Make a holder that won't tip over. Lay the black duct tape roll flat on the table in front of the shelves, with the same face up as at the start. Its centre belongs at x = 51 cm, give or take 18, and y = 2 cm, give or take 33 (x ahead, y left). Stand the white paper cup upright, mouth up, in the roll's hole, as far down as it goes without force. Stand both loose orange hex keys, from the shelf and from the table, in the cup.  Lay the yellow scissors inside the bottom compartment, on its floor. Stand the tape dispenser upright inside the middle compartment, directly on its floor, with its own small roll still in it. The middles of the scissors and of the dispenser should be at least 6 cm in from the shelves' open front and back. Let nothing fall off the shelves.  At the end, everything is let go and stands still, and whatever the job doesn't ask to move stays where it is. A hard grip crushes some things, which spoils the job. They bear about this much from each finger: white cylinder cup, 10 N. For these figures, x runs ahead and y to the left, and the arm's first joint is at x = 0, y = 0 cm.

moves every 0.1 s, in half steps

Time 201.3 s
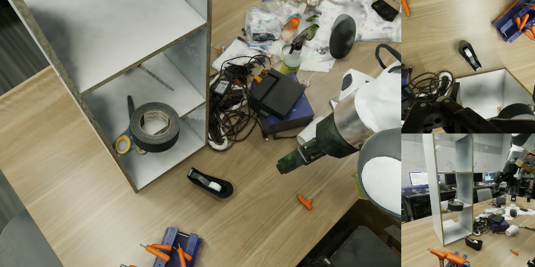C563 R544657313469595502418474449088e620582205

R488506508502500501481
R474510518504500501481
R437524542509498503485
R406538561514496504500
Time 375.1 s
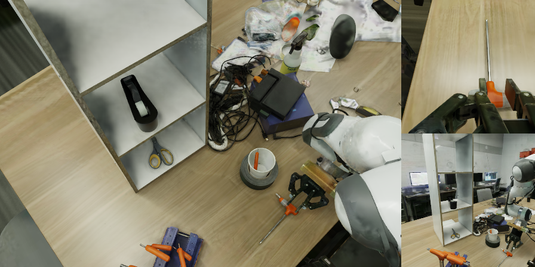C563 R570767317452573452429500571030e576620285

R461542461
R469546467
R481546477506500498500
R489546484506500498500
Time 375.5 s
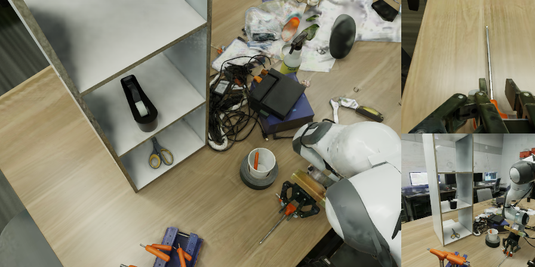C563 R564773312452573451430502572030e573622285

R497540490506498498500
R501534496508498500500
R501524502508498500500
R500516506508498500500
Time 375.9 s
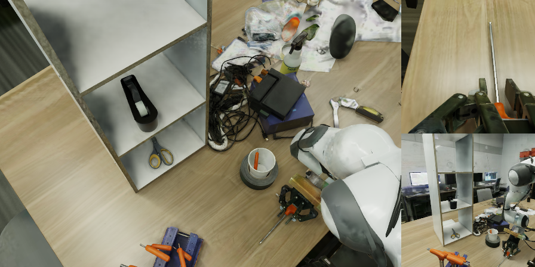C563 R564776310452573452431503572030e572624286

R500512506506496500479
R500510506507496502479
R500510506507496502483
R500510506507496502493
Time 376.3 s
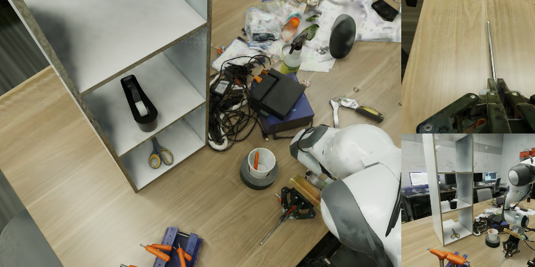C563 R564777311452574452430502572008e572624286

R500508506506498500500
R501506504
hold
hold
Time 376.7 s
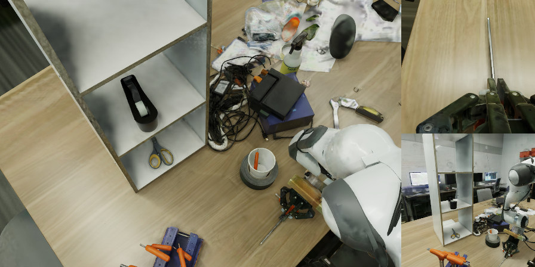C563 R564778311453575453430500571009e573624286

hold
hold
hold
hold
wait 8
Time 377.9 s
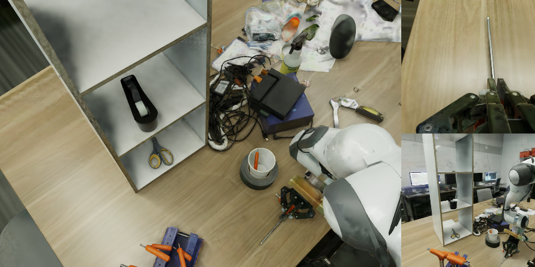C563 R564778311452575453430500571009e573624286

hold
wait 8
R499498498498500501491
R498498499498500501491
R498498499498500501494
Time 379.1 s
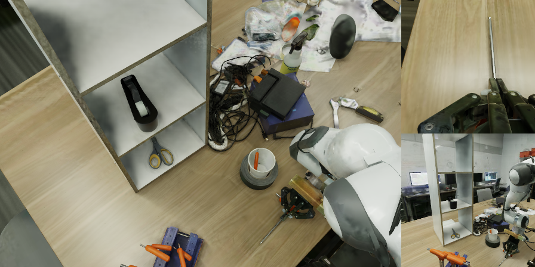C563 R564778311453575454430500571005e573624286

R498498501498500501495
R498498501498500501495
hold
hold
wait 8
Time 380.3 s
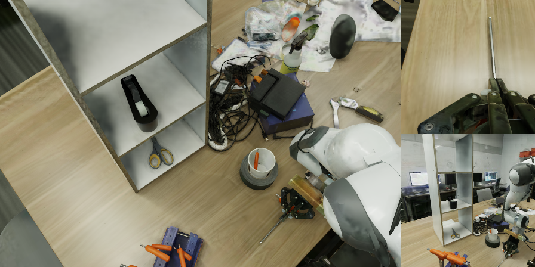C563 R564778311452574453430500572005e573624286

hold
hold
hold
hold
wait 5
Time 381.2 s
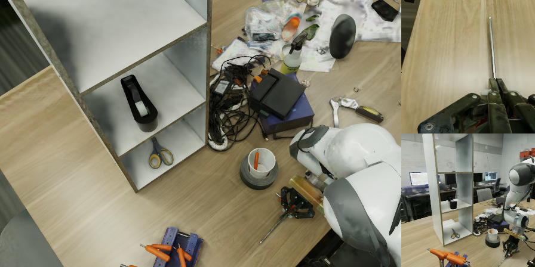C563 R564777311452574453430500571005e573624286

R500472500503500495495
R500444500506500492495
R499390502512502484495
R496342501518504476495
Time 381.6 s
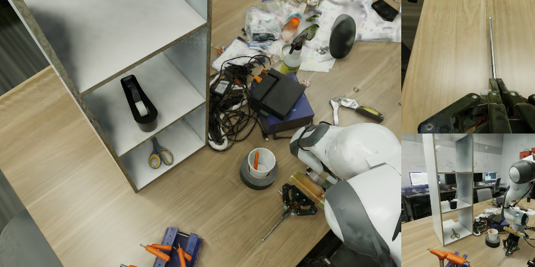C563 R565771313456577454430503571005e572619282

R491308505524506468495
R487294504529506464495
R482302510533508463495
R484316515537510462495
